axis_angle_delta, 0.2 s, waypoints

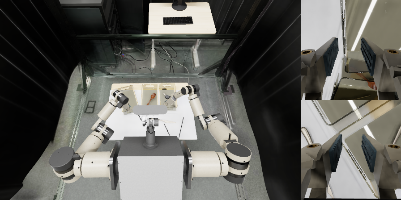R 526 -122 131, 18 35 -92, 85 -53 -3, 26. L 495 184 101, 9 -19 -98, 96 29 4, 31. Camera -92 -6 1303, 48 1 -87, 0 -100 -1

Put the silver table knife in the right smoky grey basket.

right position: -4.2 0.0 0.3; rotation: 0.25 0.15 0.96 9.9; gripper: 2.7
left position: 0.0 0.0 0.0; gripper: 3.2
